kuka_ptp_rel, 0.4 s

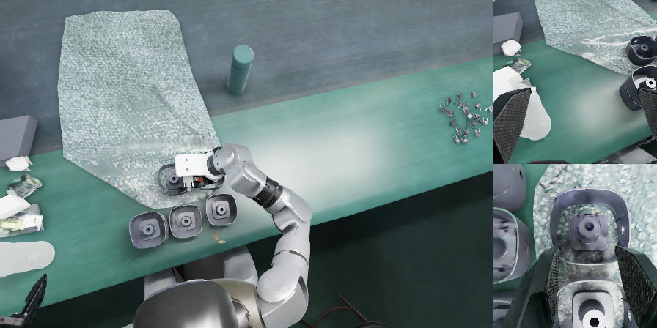R joints -50 -36 31 -5 5 51 67, 292 -32 85, 8 63 -78, 99 -13 -1, 40. L joints 35 63 100 -36 -58 85 -64, 160 279 258, 75 -32 -58, -36 -93 6, 82. Camera 144 -33 847, 18 -20 -96, -27 -95 14

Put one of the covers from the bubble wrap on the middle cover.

R: PTP_REL {A1 -1.70, A2 1.27, A3 1.29, A4 3.10, A5 -0.50, A6 -1.61, A7 0.83}
R: GRIP(37.8)
